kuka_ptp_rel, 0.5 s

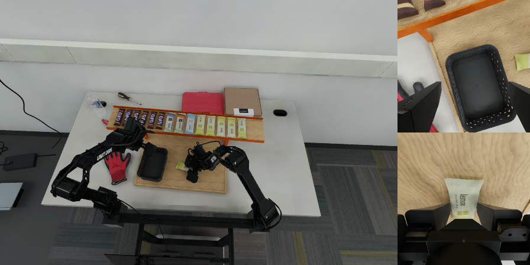R joints 45 143 63 17 -17 -27, 279 10 39, 11 52 -85, -97 25 2, 44. L joints -15 83 44 -27 2 6, 301 246 252, 39 -16 -91, -37 -93 0, 64. Camera -164 -39 1213, 51 1 -86, 7 -100 3

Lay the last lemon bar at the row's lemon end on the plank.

R: PTP_REL {A1 0.23, A2 -6.72, A3 -3.31, A4 -2.64, A5 1.85, A6 3.54}
R: GRIP(29.4)
L: GRIP(65.3)
